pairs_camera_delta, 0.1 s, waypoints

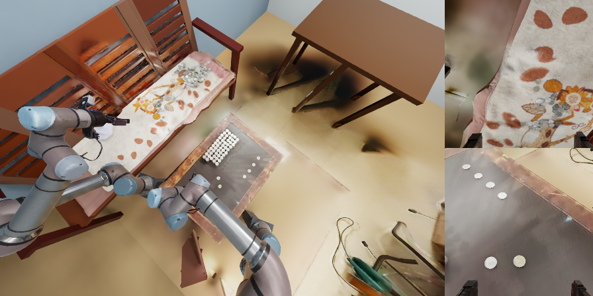R -112 257 786, 57 15 81, 10 96 -25, 88. L -552 -163 700, 16 -23 96, -94 -32 8, 88. Camera 989, 0 -25 -97

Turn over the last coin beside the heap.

R: position x=-9 y=-1 z=-8 rotation rx=-0.2 ry=-0.4 rz=+0.1
